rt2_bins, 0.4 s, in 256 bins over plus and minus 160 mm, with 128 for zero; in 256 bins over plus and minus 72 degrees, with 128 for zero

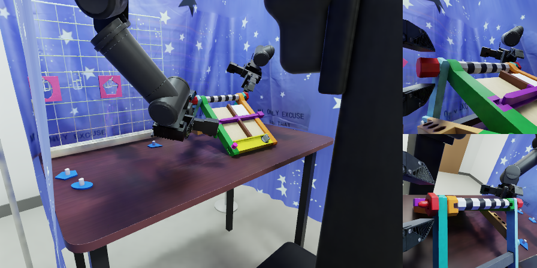R 345 -179 168, -54 74 -40, 57 -3 -82, 58. L 359 103 169, 63 -75 18, 26 -1 -97, 55. Camera -332 594 281, 76 -59 -27, -61 -79 -1

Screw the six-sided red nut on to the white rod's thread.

0 127 128 128 128 125 128 113 128 128 128 128 132 128 120
